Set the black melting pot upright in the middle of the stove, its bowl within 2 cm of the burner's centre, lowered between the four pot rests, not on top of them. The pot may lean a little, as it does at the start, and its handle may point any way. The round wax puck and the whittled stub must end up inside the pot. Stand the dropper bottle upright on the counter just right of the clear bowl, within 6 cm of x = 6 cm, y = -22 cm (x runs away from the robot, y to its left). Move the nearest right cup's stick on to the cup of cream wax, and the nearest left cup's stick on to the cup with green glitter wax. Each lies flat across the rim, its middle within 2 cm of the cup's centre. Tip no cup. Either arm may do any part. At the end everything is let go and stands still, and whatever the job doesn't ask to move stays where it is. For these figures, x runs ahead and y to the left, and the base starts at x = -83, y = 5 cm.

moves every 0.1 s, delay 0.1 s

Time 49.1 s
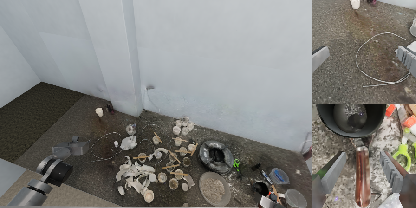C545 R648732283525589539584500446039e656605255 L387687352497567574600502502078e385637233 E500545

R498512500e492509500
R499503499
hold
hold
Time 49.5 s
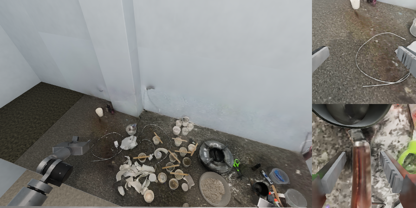C545 R648735283524589539585500447039e653608255 L387687352497567574600502502078e385637233 E500545

hold
R500500500500500500462
R500500500500500500462
R500500500500500500483
R500500500500500500483
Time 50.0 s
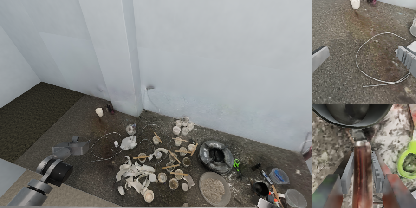C545 R648735283524589539585500448018e653608255 L387687352497567574600502502078e385637233 E500545

R500500500500500500484
R500494500
R500488500
R501486501
R501486501
R501487501
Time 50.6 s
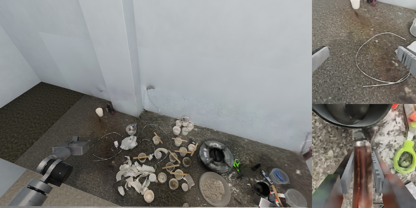C545 R647730282523589539585500448018e656605254 L387687352497567574600502502078e385637233 E500545

R501487501
R501492500
R501492501
R500488501
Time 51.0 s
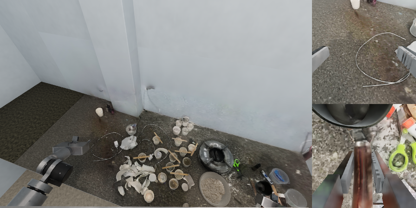C545 R647725282523589539585500448018e659601254 L387687352497567574600502502078e385637233 E500545

R501486500
R502486501
R502486501
R501486501
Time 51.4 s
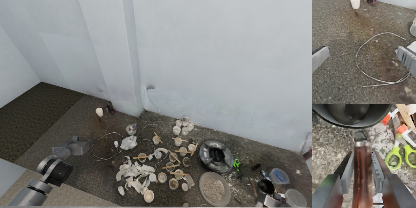C545 R647719283523589539585500448018e662597252 L387687352497567574600502502078e385637233 E500545

R501492500
R501492500
R500488501
R501486501
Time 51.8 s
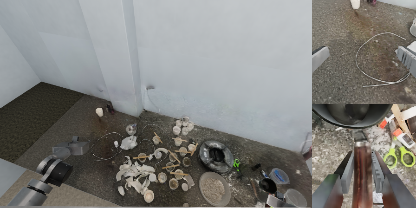C545 R647715283523589539585500448018e664594251 L387687352497567574600502502078e385637233 E500545

R501486500
R501487500
R501486501
R501492501
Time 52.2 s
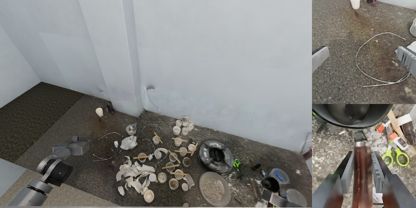C545 R647709283523589539585500448018e667591249 L387687352497567574600502502078e385637233 E500545

hold
hold
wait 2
R497501505500498500490e499501502
R490502519501495499490e494506508
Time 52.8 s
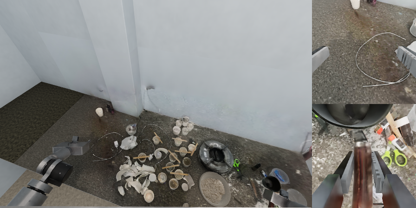C545 R648708283524589539585500448018e667590249 L387687352497567574600502502078e385637233 E500545

R481503535502493497490e488513515
R470503547502492497490e482519520
R458503555502491498490e477522524
R450502556501491499490e472523525
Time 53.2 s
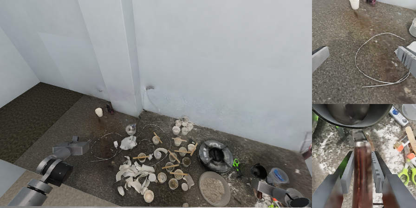C545 R636709304522587544592497460018e660596257 L387687352497567574600502502078e385637233 E500545

R444500551500492500490e469523523
R441498544499493502490e468522521
R442497536498494503490e469519518
R448498526498496503490e472517514
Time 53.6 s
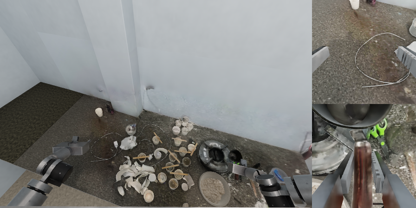C545 R612708324516588546596497472018e648605266 L387687352497567574600502502078e385637233 E500545

R458498516498497504490e478512510
R475499507498498503490e488507505
R491500503e495503502
hold
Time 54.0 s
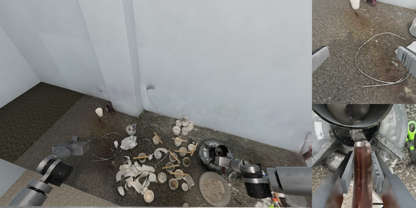C545 R601708328511589544597500474018e641609269 L387687352497567574600502502078e385637233 E500545

hold
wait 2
R498509501e494504501
R494527503e482512502
R490537504e473517502
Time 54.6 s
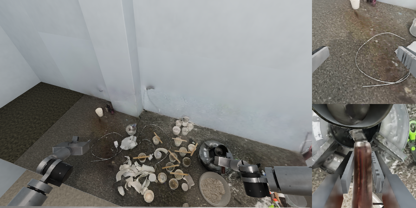C545 R600713329512589544597500474018e638611269 L387687352497567574600502502078e385637233 E500545

R490528503e478513502
R494512501e489506501
R498502500
hold
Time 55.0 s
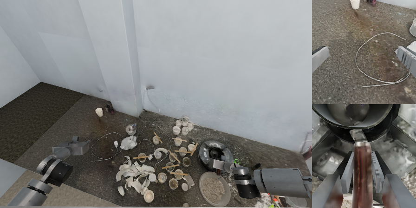C545 R598720330512589544597500474018e632614270 L387687352497567574600502502078e385637233 E500545

hold
hold
R499500500500500500529
R500500500500500500529
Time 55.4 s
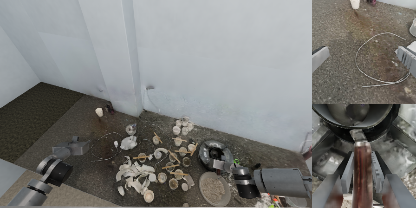C545 R598720330512589544597500474023e632614270 L387687352497567574600502502078e385637233 E500545

R500500500500500500517
hold
hold
hold
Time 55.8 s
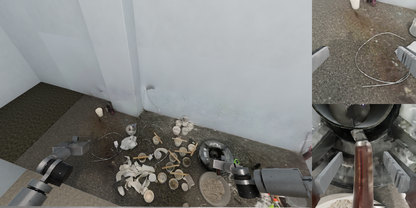C545 R598720330511589544597500474046e633614270 L387687352497567574600502502078e385637233 E500545

R500494499
R500488499
R500487499
R501487499
R501487499
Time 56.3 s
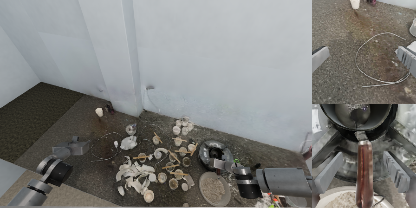C545 R597715329511589544597500475046e635613270 L387687352497567574600502502078e385637233 E500545

R501491500
R500491500
R500488499
R501486499
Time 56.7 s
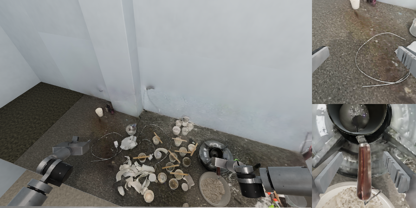C545 R597711329511589544597500475046e637611270 L387687352497567574600502502078e385637233 E500545

R501487499
R500487499
R501491499
R501497500
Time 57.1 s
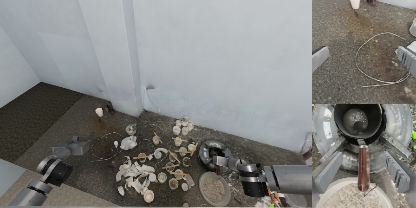C545 R597706328511589544597500475046e640609270 L387687352497567574600502502078e385637233 E500545

hold
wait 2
R496501499500498499500e498501502
R486504497499491499500e495501504
R472508494498482499500e494501505
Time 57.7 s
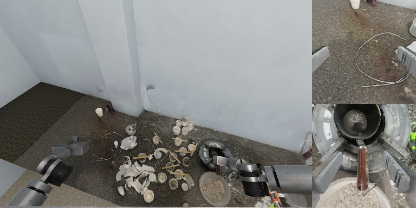C545 R597706328511589544597499477046e639609271 L387687352497567574600502502078e385637233 E500545

R461511489497474499500e491501508
R452513483497468500500e489500510
R447515477497463500500e487500511
R445515470498459499500e484500512
